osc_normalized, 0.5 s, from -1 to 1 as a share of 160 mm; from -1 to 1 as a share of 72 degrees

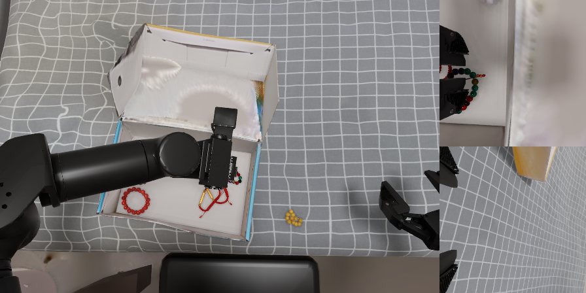R 372 -345 188, 79 19 -59, 25 -97 2, 82. L 396 53 33, 6 4 -100, -12 -99 -4, 17. Camera 292 9 856, 20 5 -98, 1 -100 -5

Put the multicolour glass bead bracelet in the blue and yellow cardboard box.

[0.000, 0.000, 0.000, 0.000, 0.000, 0.000, -1.00, 0.005, 0.000, -0.014, 0.002, -0.002, -0.001, 1.00]
